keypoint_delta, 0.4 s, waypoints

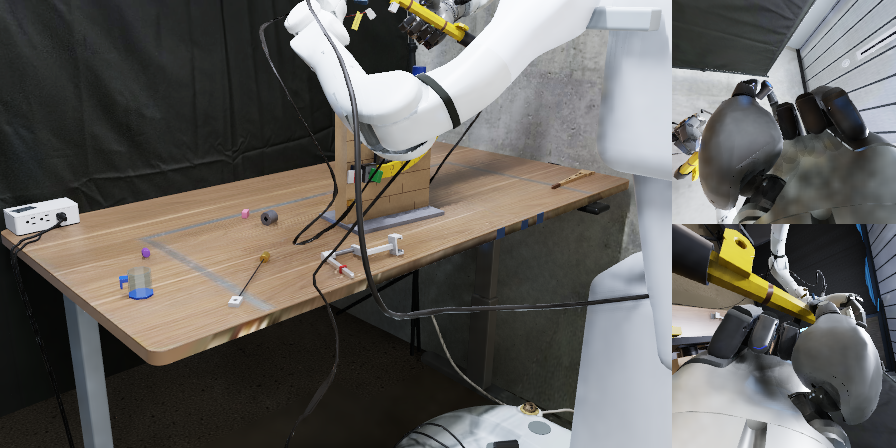R 174 32 1507, 2 -17 -98, 50 -85 16, 18, tips -77 -149 221, -76 -177 223, -38 -138 130, -17 -140 127, 0 -149 119. L 21 -50 1472, -36 -2 93, 43 -89 14, 15, tips -52 158 216, -53 183 218, -22 149 125, -2 151 121, 15 158 110. Camera 496, 0 32 95, 100 0 0

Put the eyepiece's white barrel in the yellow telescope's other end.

R500500500509485503491516496t500501500i500500500 L507504501494515499506488503i500501500l500500500
